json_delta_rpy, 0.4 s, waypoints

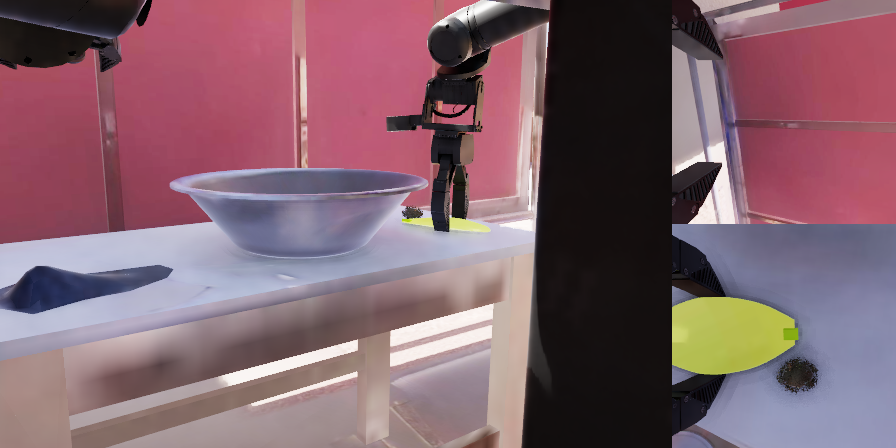R 429 -396 1, 0 -1 -100, 49 -87 1, 84. L 589 228 278, 95 -14 -27, -15 -99 0, 108. Camera -354 305 201, 85 -49 -18, -50 -87 0

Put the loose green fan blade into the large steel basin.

{"right": {"position": {"x": -1.6, "y": 12.1, "z": 111.5}, "rotation": {"roll": 0.3, "pitch": 0.2, "yaw": 0.5}, "grip": 0.56}}
